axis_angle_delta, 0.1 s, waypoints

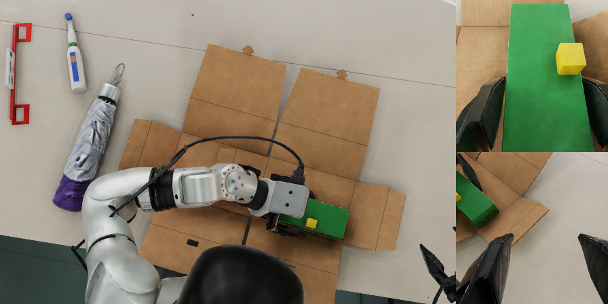R 218 -265 127, 57 58 -58, 71 -70 0, 56. L 207 -70 17, 4 -83 -56, -100 -5 -1, 60. Camera 77 26 922, 21 7 -98, 33 -95 0

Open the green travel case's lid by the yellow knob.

right position: 0.0 0.1 0.0; rotation: -0.83 0.00 -0.56 0.7; gripper: 5.6
left position: -0.2 1.8 2.7; rotation: 0.84 0.51 0.19 1.0; gripper: 6.0
